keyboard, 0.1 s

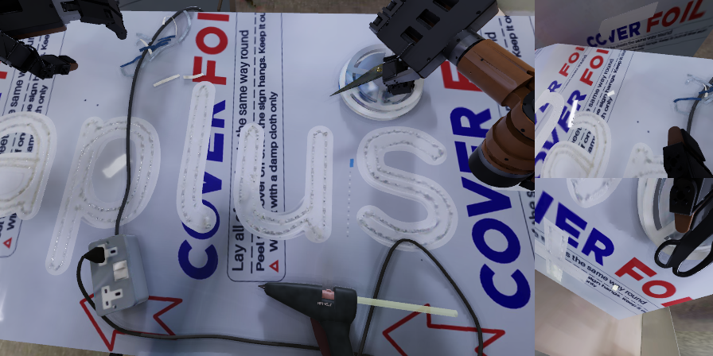R 259 509 392, 44 89 8, -7 13 -99, 66, tips -94 -72 151, -116 -140 152, -90 -157 153, -38 -91 42, -19 -109 35. L -402 421 391, -24 96 16, 50 -2 86, 98, tips -94 63 158, -137 165 149, -114 188 147, -37 91 41, -19 109 34. Camera 558, -7 97 25, 100 7 0

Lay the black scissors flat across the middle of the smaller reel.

R> d4 r19 s3 x1 L> x1
